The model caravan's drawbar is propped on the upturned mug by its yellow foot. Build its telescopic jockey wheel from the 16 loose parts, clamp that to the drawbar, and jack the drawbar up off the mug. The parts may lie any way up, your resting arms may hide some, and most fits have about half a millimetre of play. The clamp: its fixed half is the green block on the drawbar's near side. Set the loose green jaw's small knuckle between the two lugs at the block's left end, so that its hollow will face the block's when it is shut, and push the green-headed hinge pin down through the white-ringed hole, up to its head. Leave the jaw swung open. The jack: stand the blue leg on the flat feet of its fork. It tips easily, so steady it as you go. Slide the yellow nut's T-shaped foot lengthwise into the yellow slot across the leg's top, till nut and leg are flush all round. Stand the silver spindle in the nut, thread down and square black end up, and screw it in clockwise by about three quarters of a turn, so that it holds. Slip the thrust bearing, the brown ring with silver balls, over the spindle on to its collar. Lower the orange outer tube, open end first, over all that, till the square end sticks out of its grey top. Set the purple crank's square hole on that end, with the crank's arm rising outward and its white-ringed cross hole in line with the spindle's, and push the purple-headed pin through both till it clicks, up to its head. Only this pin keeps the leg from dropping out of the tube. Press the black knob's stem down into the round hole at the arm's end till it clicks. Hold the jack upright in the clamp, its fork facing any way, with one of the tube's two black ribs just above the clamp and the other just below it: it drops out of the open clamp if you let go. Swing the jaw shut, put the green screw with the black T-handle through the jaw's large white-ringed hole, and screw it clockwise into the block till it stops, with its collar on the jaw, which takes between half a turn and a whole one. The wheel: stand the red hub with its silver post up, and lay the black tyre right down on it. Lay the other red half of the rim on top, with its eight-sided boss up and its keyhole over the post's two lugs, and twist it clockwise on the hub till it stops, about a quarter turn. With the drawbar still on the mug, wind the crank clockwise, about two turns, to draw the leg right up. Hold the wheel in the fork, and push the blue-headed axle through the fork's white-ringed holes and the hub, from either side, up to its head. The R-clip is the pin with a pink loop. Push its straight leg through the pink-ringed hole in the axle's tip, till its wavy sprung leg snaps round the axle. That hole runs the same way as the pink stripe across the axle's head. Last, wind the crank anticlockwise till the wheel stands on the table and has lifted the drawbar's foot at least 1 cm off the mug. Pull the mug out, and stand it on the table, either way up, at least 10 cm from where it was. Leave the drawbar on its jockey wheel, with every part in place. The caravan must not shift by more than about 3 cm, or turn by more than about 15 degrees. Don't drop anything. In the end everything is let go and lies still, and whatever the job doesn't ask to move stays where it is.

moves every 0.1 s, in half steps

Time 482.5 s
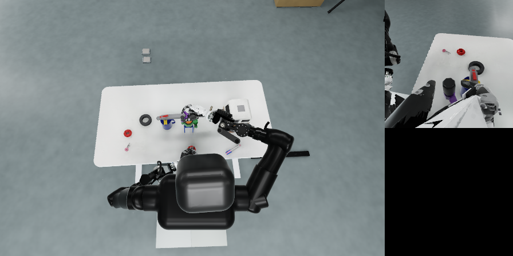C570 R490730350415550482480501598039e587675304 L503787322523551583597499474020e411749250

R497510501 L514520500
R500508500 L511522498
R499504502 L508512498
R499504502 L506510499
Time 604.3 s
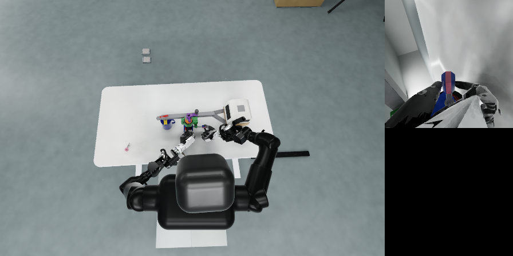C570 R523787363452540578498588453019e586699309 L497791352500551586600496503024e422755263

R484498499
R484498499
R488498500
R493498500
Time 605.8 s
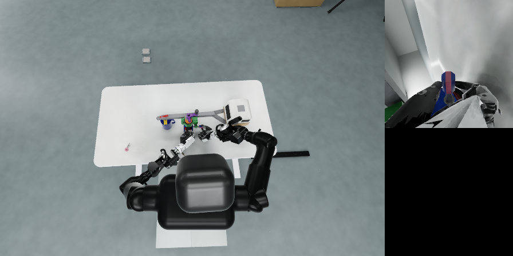C570 R518788362452540578499588453019e583700310 L497791352500551586600496503024e422755263

R491498499
R493498500
R494498501
R496498500
R496498500
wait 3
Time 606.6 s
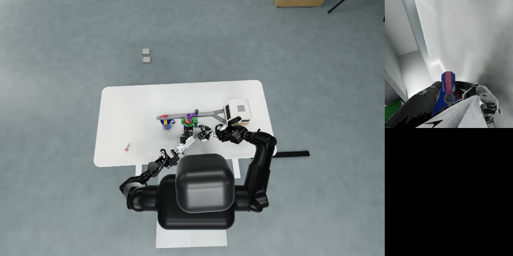C570 R517787362452540578498589454019e583700310 L497791352500551586600496503024e422755263

hold
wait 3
L500500500498500499522
L500500500498500499522
L500500500500500500518
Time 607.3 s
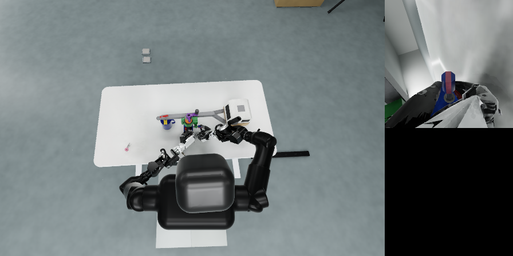C570 R516787362451540578498589454019e583700310 L497790352500551586600495503035e422755263

R506502502 L501506498499500502505
R506502502 L499506497
R506502502 L499506497
R504502500 L499506497
R504502500 L499506497
R504502500 L499506497
R504502500 L499506497
R503502502 L498506499
R503502502 L498504499
R504502500 L499504497
R504502500 L499506497
R504502500 L498504499
R503502502 L498504499
R503502502 L498504499
R504502500 L498504499
R504502500 L498504499
R504502500 L498504499
R503502502
L499500487
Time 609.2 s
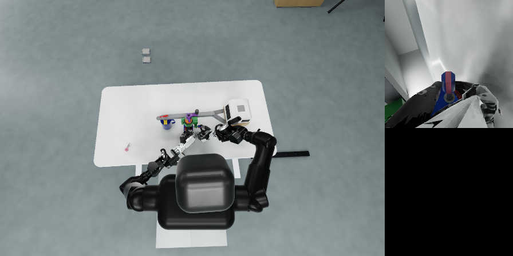C570 R516787362451540578498589454019e583700310 L497790352500551586600495503036e422755263

L498496477
L500494469
L502494468
L500504460510512504500
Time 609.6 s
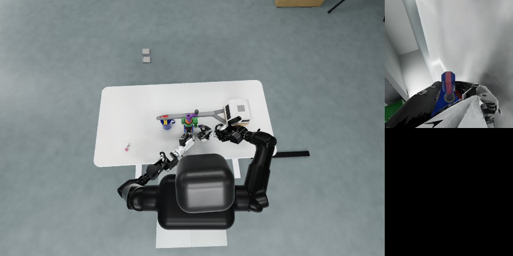C570 R517787362452540578498589454019e583700310 L496789347499551586600496504036e420754259

L499514454521522508500
L495522452523524512500
L493522451521526511500
L492510450522528510500
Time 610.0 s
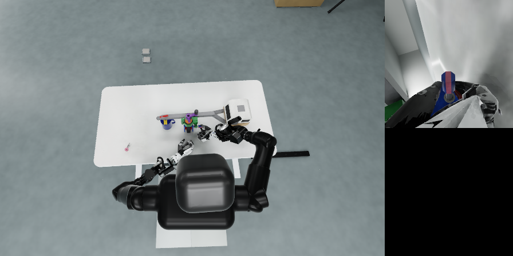C570 R517787363452540578498589454019e583700310 L495792337513535593599505484036e413751257

L488500452522528510500
L487490454521528511500
Re493492503 L486486455521528511500
R497500498e491492504 L484482461522528514500
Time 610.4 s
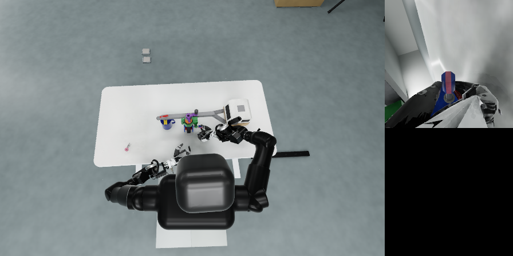C570 R517787362452540578498588453019e582700310 L492791328529522593593517467036e406745257

R490496501 L481484467520526517500
R490498501 L480482475519524522500
R491498499 L481484481517522525500
R491498499 L481484488519518526500
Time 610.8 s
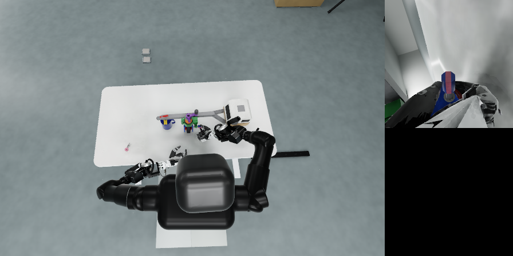C570 R516787362452540578498589454019e581699311 L488788324540516590582537457036e400737258

R491498499 L483484489521516527500
R491500499 L483482494523514527500
R493500500 L483480496524514525500
R494500501 L482480498524512525500
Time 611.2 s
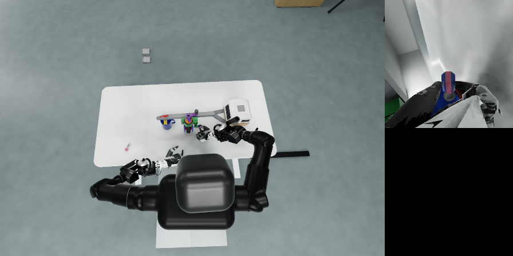C570 R515787362452540578498589454019e580700311 L484786323546510588570557457036e396731259

R496498502 L483480501524512525500
R497496501 L481482500524512525500
R496496500 L482484498524512525500
R496496500 L481486497522514526500
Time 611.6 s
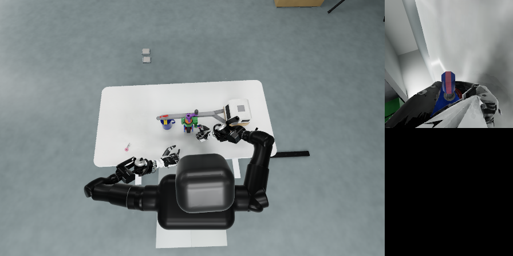C570 R514787362452540578498589454019e580700311 L479783323552504585552578465036e392724260

R495498497 L481488497521514527500
R495500497 L479492496519514529500
R494500498 L480492494519514529500
R493500500 L477494495518514531496
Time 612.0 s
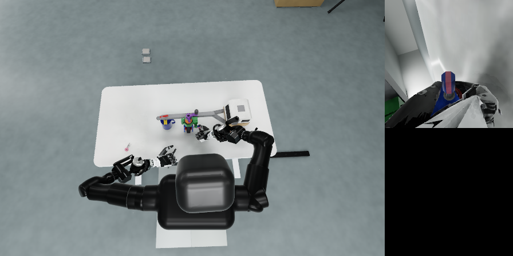C570 R514787362452540578499589454019e580700311 L473781323559503581531591473036e389718260

R493500503 L475494494517514530500
R494498501 L474496493514514530500
R496496500 L473498490510514533500
R496498500e492492502 L473500490509514534500
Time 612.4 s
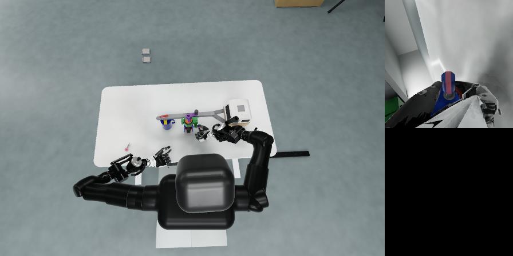C570 R513787362452540578498589454019e579700311 L467781322565511575506598480036e388711260

R494498498e491492504 L472500492507514533500
R494496498 L470500491506514535500
R494498498 L470502491506514535500
R496498500 L468502491507514533500
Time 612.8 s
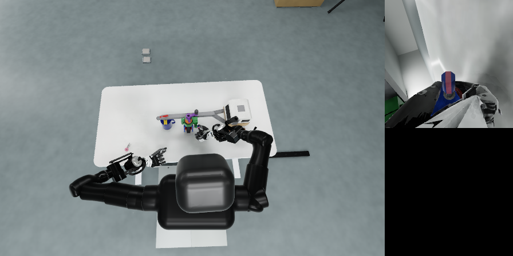C570 R513787362452540578498589454019e578699312 L461782321567523570482597485036e387706261

L465504492505512534500
L463506491505512534500
L463506491505514534500
L459508490503516535500
